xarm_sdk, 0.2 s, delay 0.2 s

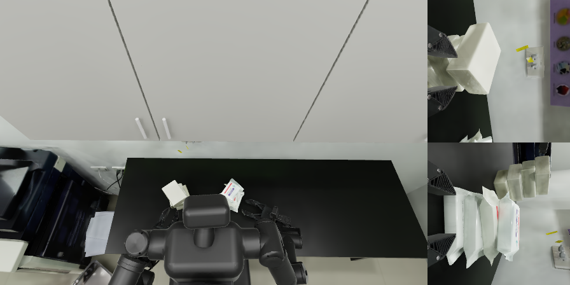R 289 -214 35, 42 89 -19, 91 -43 0, 56. L 209 187 176, 92 -28 -26, -29 -96 0, 43. Camera -133 -37 1405, 53 1 -85, 1 -100 0
right.set_servo_cartesian([288.5, -213.7, 35.2, -179.6, -78.9, 64.4])
right.set_gripper_position(441)
left.set_servo_cartesian([209.4, 187.1, 175.7, -179.9, -74.7, -17.1])
left.set_gripper_position(336)

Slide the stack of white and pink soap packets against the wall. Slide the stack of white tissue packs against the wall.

right.set_servo_cartesian([301.1, -189.7, 27.3, -179.8, -79.2, 62.8])
right.set_gripper_position(436)
left.set_servo_cartesian([240.6, 190.4, 174.3, -180.2, -74.8, -16.8])
left.set_gripper_position(330)
